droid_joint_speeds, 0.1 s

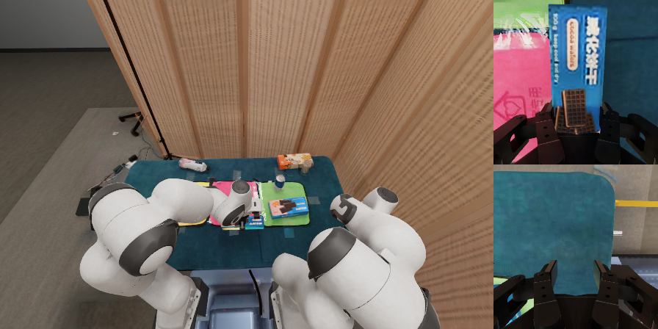R joints -27 -21 -21 -161 -12 141 3, 246 -512 168, -1 1 -100, -100 -6 0, 44. L joints -27 -2 -15 -156 -2 153 1, 303 -18 108, 0 0 -100, -100 -6 0, 46. Camera -116 -47 1087, 63 1 -78, 3 -100 0

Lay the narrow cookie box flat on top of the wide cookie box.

[0.00, 0.00, 0.00, 0.00, 0.00, 0.00, 0.00, 0.47, 0.02, -0.01, -0.02, 0.00, 0.00, -0.01, 0.00, 0.45]
